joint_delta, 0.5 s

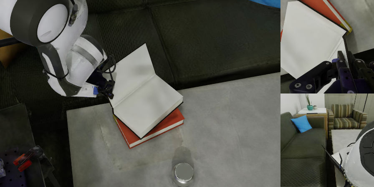R joints 29 61 8 -104 -91 152 70, 452 324 139, 36 -19 -91, -68 62 -40, 12. Camera 315 -312 1093, 21 52 -83, 92 -38 0

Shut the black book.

R498483511499529490579551
